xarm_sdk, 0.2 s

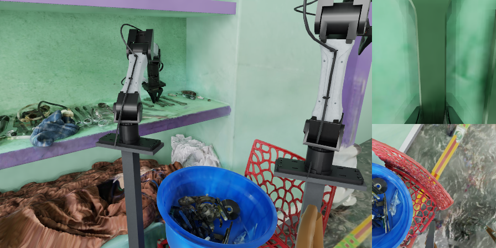R 274 -328 296, 45 1 -89, -2 -100 -2, 98. L 505 436 15, 18 6 -98, 83 -55 12, 16. Camera -714 -176 343, 89 32 -32, 34 -94 0
right.set_servo_cartesian([274.4, -327.5, 295.5, -178.5, -26.8, -2.0])
right.set_gripper_position(850)
left.set_servo_cartesian([504.9, 436.4, 15.2, 173.1, -8.9, 57.3])
left.set_gripper_position(138)

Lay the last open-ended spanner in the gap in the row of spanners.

right.set_servo_cartesian([274.4, -327.5, 295.6, -178.5, -26.8, -1.9])
left.set_servo_cartesian([501.3, 444.6, 13.4, 173.6, -9.5, 58.2])
left.set_gripper_position(0)
